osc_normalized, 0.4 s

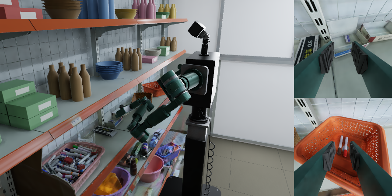R 458 -749 133, 81 -10 -58, -12 -99 -1, 28. L 524 91 98, 76 -22 -61, -27 -96 1, 32. Camera -225 1396 779, 35 -87 -34, -93 -37 0

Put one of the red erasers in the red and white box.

[0.000, 0.000, 0.000, 0.000, 0.000, 0.000, 0.30, -0.041, 0.122, 0.017, 0.005, -0.015, -0.004, 0.23]
